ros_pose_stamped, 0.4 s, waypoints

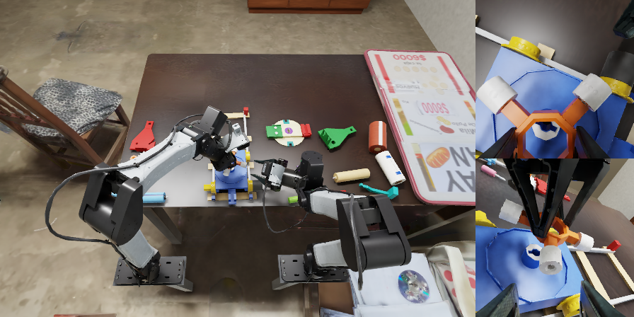R 289 -81 125, 43 87 -24, 82 -27 50, 43. L 324 4 126, 21 -45 -87, -89 -45 1, 39. Camera -98 -2 843, 51 -2 -86, -2 -100 2
right_pose: {position: {x: 0.2890, y: -0.0812, z: 0.1253}, orientation: {x: -0.531, y: -0.580, z: -0.592, w: 0.174}}
right_gripper: {position: 0.0430}
left_pose: {position: {x: 0.3241, y: 0.0040, z: 0.1260}, orientation: {x: 0.824, y: -0.505, z: 0.214, w: 0.139}}
left_gripper: {position: 0.0394}

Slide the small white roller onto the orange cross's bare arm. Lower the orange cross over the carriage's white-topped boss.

right_pose: {position: {x: 0.2908, y: -0.0823, z: 0.1253}, orientation: {x: -0.536, y: -0.578, z: -0.592, w: 0.169}}
right_gripper: {position: 0.0441}
left_pose: {position: {x: 0.3242, y: 0.0043, z: 0.1260}, orientation: {x: 0.824, y: -0.505, z: 0.214, w: 0.139}}
left_gripper: {position: 0.0000}
